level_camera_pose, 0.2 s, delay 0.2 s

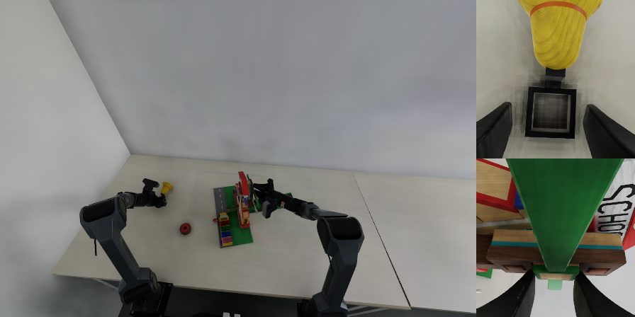R 105 726 504, -80 19 56, -5 -96 26, 30. L -384 873 524, 15 86 48, 95 0 -30, 58. Camera 906, 2 72 69, 100 -3 0
R526682376420519556495404526030 L404718381515586548595500470058

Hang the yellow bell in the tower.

R527682376420519557495404526019 L404721383516586548595500468058
